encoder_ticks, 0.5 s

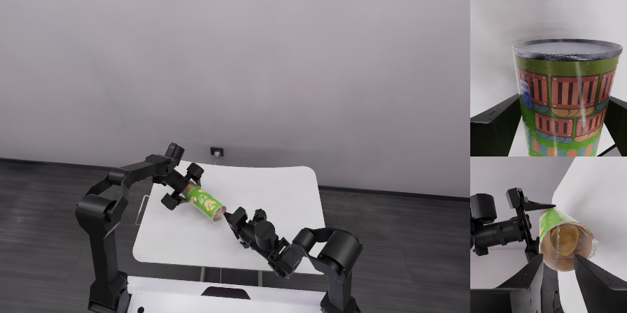R joints 50 111 23 74 1 83, 269 11 126, 63 73 -26, -8 -27 -96, 28. L joints -12 118 75 -35 21 -66, 387 158 70, 11 -39 -92, 76 -56 33, 65. Camera -69 -21 890, 62 2 -78, 5 -100 1
2618,3316,2309,2886,2059,2998,28,1908,3389,2899,1650,2286,1301,65

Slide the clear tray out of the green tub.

2624,3367,2368,2875,2062,3004,14,1908,3390,2899,1650,2286,1301,59
